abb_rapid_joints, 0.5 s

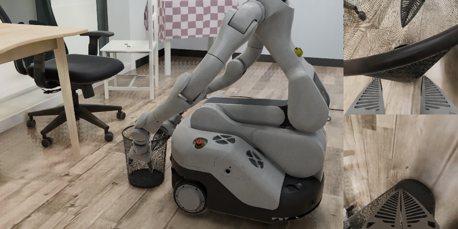R joints -38 -5 5 -47 95 -34 -31, 531 -120 121, 43 43 -80, -83 -16 -53, 0. L joints 22 34 65 -57 -5 1 -31, 496 96 126, 27 -49 -83, -96 -21 -19, 104. Camera -302 1663 1040, 35 -87 -34, -93 -38 0
T_ROB_R: MoveAbsJ [-37.9,-5.0,4.8,-47.3,95.4,-33.9,-30.5], vmax, fine, tool0;
T_ROB_R: g_MoveTo 0.0;
T_ROB_L: MoveAbsJ [22.2,33.7,64.7,-57.4,-4.7,1.4,-30.7], vmax, fine, tool0;
T_ROB_L: g_MoveTo 103.9;

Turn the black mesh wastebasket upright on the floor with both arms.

T_ROB_R: MoveAbsJ [-37.2,-5.7,5.0,-46.3,95.6,-34.7,-29.9], vmax, fine, tool0;
T_ROB_L: MoveAbsJ [22.5,34.6,64.4,-57.9,-4.6,0.4,-30.3], vmax, fine, tool0;
T_ROB_L: g_MoveTo 103.0;
